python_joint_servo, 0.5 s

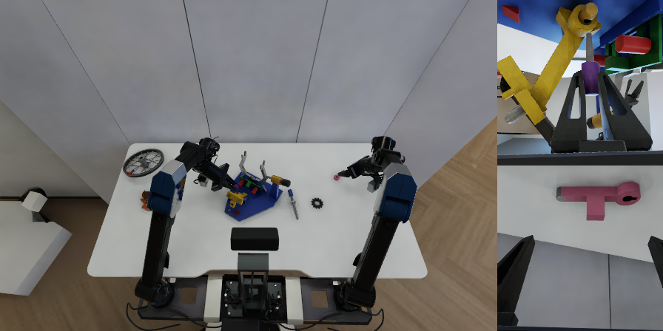R joints -15 129 -99 38 24 136, 464 -390 65, 45 29 -84, -55 84 0, 96. L joints -19 133 -113 61 -45 -101, 359 76 88, -14 -71 -69, 98 -21 1, 14. Camera -139 4 951, 57 2 -82, 2 -100 -1
right.servo_j([-0.270, 2.244, -1.724, 0.667, 0.421, 2.371])
right.gripper.move(0.096)
left.servo_j([-0.338, 2.326, -1.968, 1.066, -0.782, -1.766])
left.gripper.move(0.014)

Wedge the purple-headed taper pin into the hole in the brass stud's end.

right.gripper.move(0.097)
left.servo_j([-0.335, 2.325, -1.931, 1.033, -0.784, -1.774])
left.gripper.move(0.000)
